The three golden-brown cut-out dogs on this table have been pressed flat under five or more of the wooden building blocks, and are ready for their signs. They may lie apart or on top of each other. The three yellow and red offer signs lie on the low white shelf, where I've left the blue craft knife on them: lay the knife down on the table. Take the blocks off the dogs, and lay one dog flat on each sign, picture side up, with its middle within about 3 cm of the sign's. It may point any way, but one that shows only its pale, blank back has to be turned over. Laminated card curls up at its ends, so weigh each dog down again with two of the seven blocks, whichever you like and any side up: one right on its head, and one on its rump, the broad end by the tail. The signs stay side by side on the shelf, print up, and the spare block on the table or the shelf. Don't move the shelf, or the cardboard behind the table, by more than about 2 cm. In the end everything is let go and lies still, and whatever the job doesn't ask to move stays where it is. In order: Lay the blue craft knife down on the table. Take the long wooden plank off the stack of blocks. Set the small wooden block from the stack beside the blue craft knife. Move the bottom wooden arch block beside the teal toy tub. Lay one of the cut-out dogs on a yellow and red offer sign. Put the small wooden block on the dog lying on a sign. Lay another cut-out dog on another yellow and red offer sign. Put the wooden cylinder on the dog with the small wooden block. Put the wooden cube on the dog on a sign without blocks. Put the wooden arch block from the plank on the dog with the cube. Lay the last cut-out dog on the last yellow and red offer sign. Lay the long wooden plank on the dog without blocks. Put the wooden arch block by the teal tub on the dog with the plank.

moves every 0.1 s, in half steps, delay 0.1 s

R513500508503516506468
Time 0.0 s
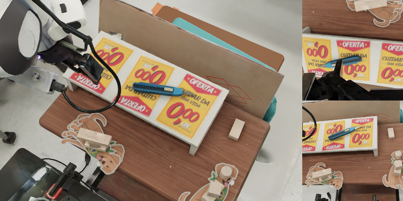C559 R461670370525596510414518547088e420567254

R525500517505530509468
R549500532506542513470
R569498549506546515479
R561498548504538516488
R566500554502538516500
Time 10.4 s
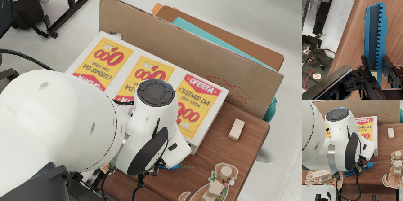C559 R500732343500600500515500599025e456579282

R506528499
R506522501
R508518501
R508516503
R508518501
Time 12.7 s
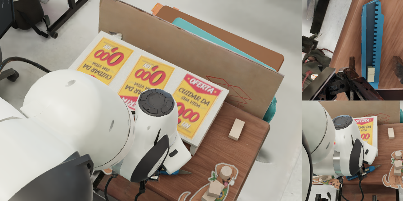C559 R502736344501600501516499599056e457581285

R399394528496510503500
R386412524497510505500
R387434515497510505500
R411456502497508505500
R417466501497510505500
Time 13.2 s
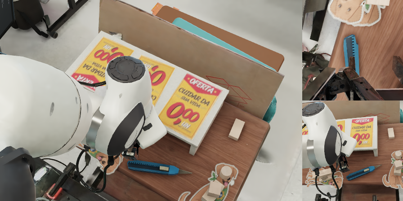C559 R485722353502600501520499598056e446575280

R418468503497510505500
R410466508497510505500
R420468507497508505500
R426468504496508503500
R437472498496508503500
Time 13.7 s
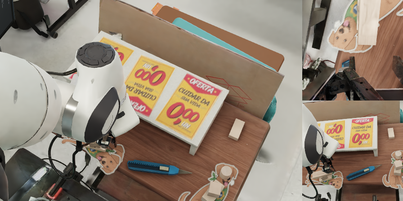C559 R473718358501600501524499597056e441573279

R445474495496506503500
R453476492496506503500
R458478490496506503500
R464480489497504505500
R468482486497504505500
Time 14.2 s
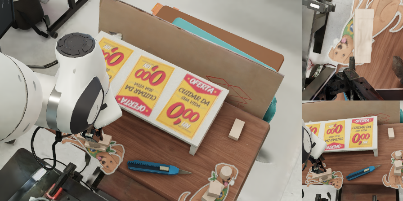C559 R465716361502600501526498596056e438572278

R470484486497504505500
R470484486496504503500
R468484486496504503500
R472484486496504503500
R477486483
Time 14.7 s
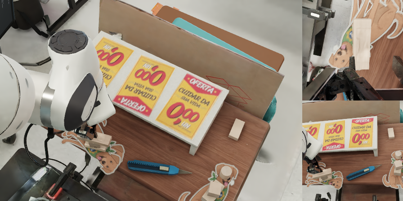C559 R462715363501600502528498596056e437572278

R483486480
R487488480
R489488479
R489488479
R489488481
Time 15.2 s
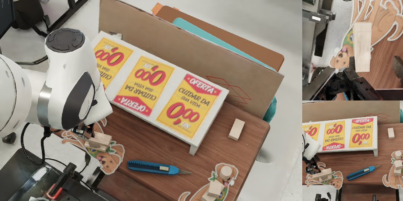C559 R461715362501600501528499596056e437571277

R492490487
R497494492
R501500496
R504502499
R504504501
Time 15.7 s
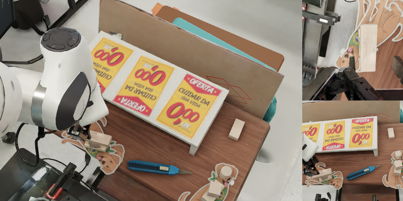C559 R460713360500600500529500596056e435571275

R505504503
R505504503
R503504504
R501504504
R501504504
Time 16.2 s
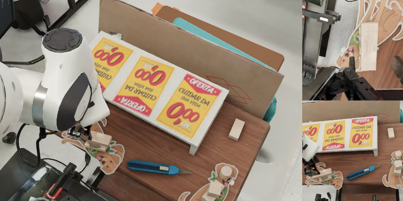C559 R460713359500600500529500596056e435571275

R499504504
R501504504
R499526506
R501544506
R501554510500498500500
R504556512
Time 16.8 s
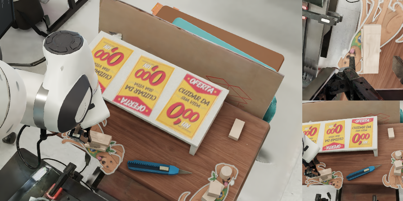C559 R459717359499600499528501596056e437572277

R508550513
R510540515
R512530515503500495500
R512524515503502495500
R512522515503502494500
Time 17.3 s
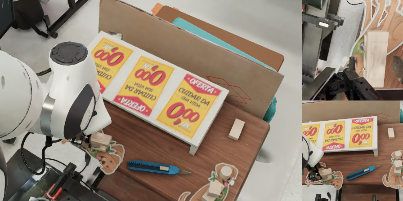C559 R458724359497600498527502596056e440574283

R512522515503502494500
R512522515503502494500
R510518515503502495500
R508512513503502495500
R508506513503502495500
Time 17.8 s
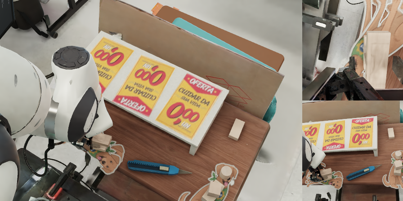C559 R459727359498600498527503596056e442576285

R510502513503502494500
R510502513503502494500
R510502513503502494500
R505502509503500495460
R501504508502500498460
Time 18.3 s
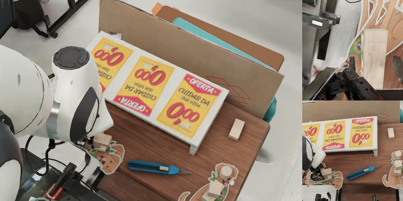C559 R460727360499600499528501596054e442576286

R499502504502500498460
R498500502500500500460
R498500500500500500464
R500500500500500500471
R500500498500500500471
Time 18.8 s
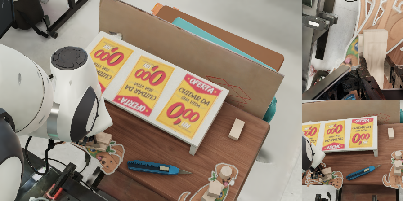C559 R460728361500600500528500596029e442576286

R500500498500500500471
R496482503
R493464507
R478460519500482500490
R464458529498466500490
R450464533496454501490
R446472536496448501490
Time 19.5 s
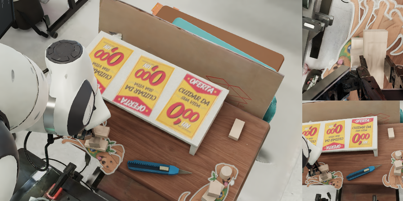C559 R456724366501600502517498599029e441576286

R448480535494444501490
R451486537494444501490
R453492539494442501490
R453498543494442501490
R453504543494442501490
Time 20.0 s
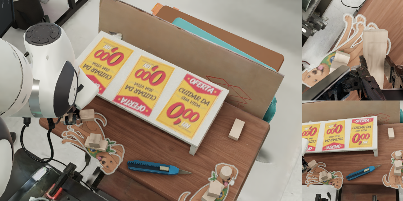C559 R446721375501600503483497599029e439577288

R454508545494442501490
R454514545492442501490
R454520545492442501490
R457530542494442499490
R461538540494442499490
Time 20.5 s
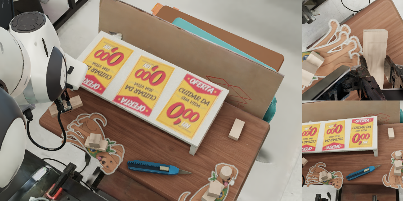C559 R437724383500600502451498587029e441581295

R470548530494442501490
R477550525494444501490
R486538518494458501490
R492536515496464501490
R494530513498470500490
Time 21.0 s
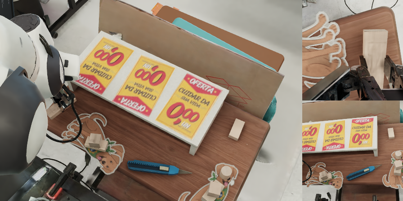C559 R433733387501600500428500569029e443587302

R495526511498472500490
R497520508500476502490
R497518508500482502490
R499516508500488502490
R501516508502492502490
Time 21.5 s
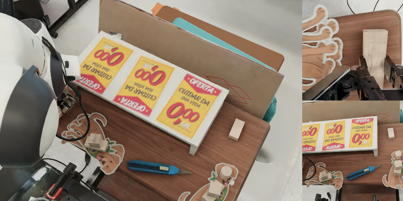C559 R432738387500600499421501561029e444590306

R503516508502494500490
R503514508
R503508508
R501502508
R501500508
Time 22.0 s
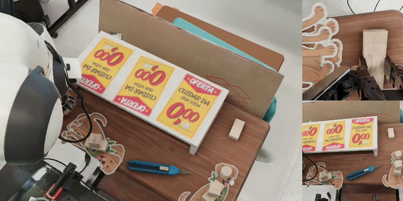C559 R432740387500600499420501560029e445592307

R501500508
R501500506502496502526
R501500506502496502526
R501500506500496500526
R503500504500498500520
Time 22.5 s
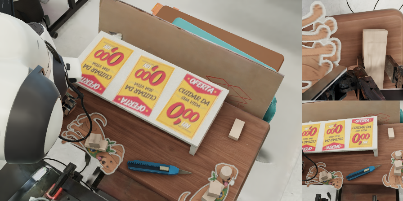C559 R432740388500600500420500559048e445592307

R502498502500498500511
hold
hold
hold
hold
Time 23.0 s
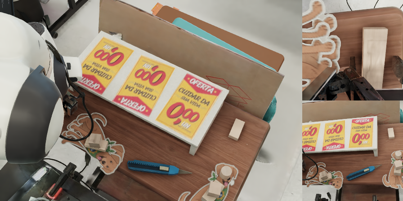C559 R432740389500600500419500559055e445591306

R501474496
R501450496
R523420473500488500500
R543396446498478500500
R561406417496474501500
R571422397494474499500
R566444390494474499500
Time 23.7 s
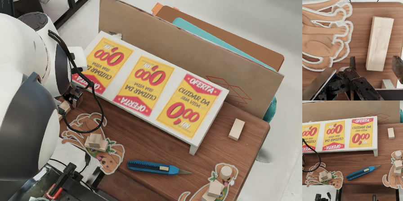C559 R440728386500600503412499548055e446585298

R560460389494476501500
R556468391494476501500
R551472400496478501500
R536476422498484500500
R529478433500486500500
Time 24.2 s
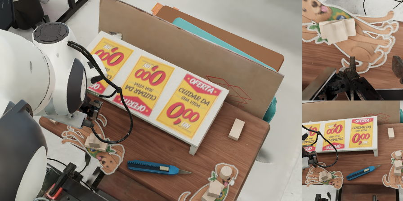C559 R453723371500600500406501533055e446578287

R522480442500488502500
R519482447500490502500
R518484453502492502500
R514484458502494500500
R511486462
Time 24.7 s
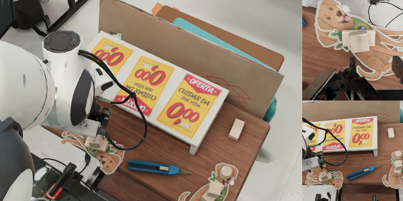C559 R458722365500600499403500525055e445575283

R509486464502496500500
R508488467
R508488469502496502500
R508488469
R504490473
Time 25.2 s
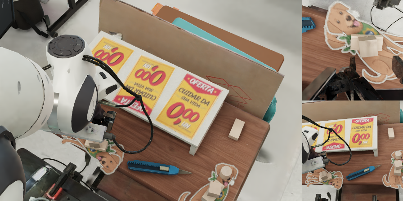C559 R460721362500600499402500521055e444574280

R499490478
R495492480
R494492483
R494494485
R496494484
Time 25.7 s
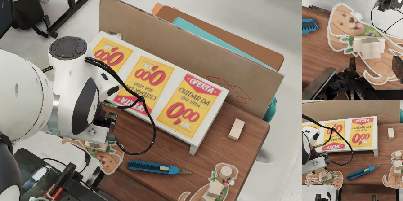C559 R460720361500600500402500521055e443574279

R498494486
R498494488
R499496494
hold
hold
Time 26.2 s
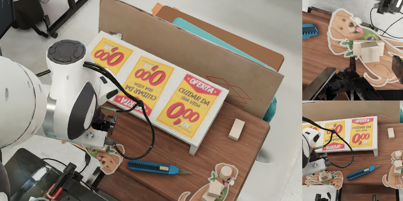C559 R460719359500600500402500522055e442573278

hold
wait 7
R501524506500492500500
R501542508500486500500
R501556508498482500500
R503558508498484500500
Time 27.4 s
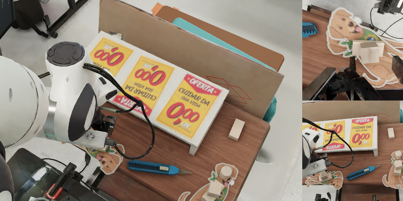C559 R460724358500600500401500517055e445574280

R504552512498490500500
R502544514500492498500
R502534516
R502528514
R502524514
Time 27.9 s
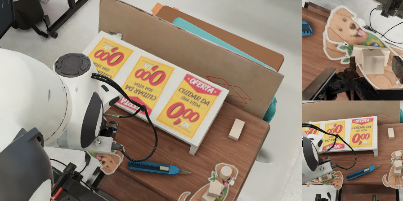C559 R460730359499600500401498513055e450578284

R504524512
R504524512499498496500
R503518510
R503512510
R503508510
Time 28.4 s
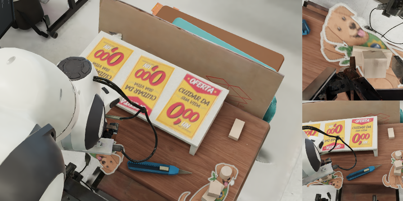C559 R460733359498600501401498512055e452579286

R503504510
R503504508
R501504506
R501504504498500498460
R502504502498500500460
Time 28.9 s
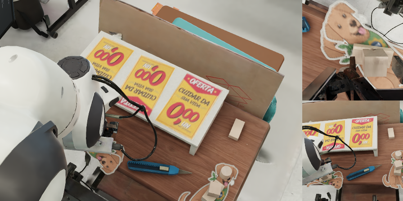C559 R460734360500600501401500511053e452580287

R502502500498500500460
R504500497498500500460
R501500496498500500465
R501500496498500500470
R501500496498500500470
